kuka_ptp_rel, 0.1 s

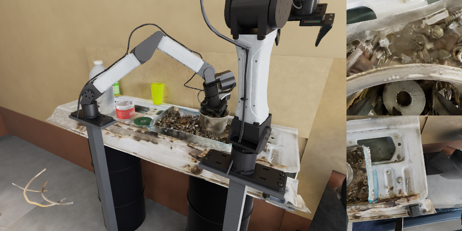R joints -14 76 98 -84 -6 -11, 270 -358 411, 49 -1 -87, -2 -100 0, 98. L joints -53 145 113 -41 -16 -40, 369 -99 68, 40 -7 -91, -18 -98 -1, 51. Camera -448 -387 440, 77 50 -40, 54 -84 0

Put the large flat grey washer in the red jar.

L: GRIP(51.2)
